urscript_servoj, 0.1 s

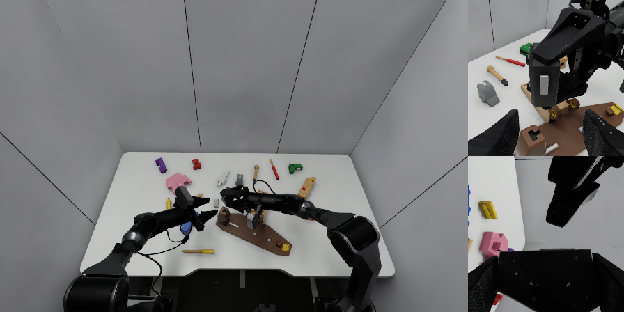R joints 30 111 -62 -67 -54 -49, 328 66 210, 18 97 -16, 2 16 99, 68. L joints 1 77 -33 85 -54 -60, 291 122 219, 46 -82 -33, -84 -52 13, 49. Camera -101 59 970, 63 -2 -77, 0 -100 2
servoj([0.5256, 1.9460, -1.0868, -1.1764, -0.9482, -0.8555]) # right
rq_move(80) # right
servoj([0.0120, 1.3433, -0.5673, 1.4850, -0.9481, -1.0409]) # left
rq_move(129) # left

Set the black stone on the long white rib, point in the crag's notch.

servoj([0.5348, 1.9476, -1.0709, -1.1677, -0.9547, -0.8546]) # right
rq_move(184) # right
rq_move(131) # left
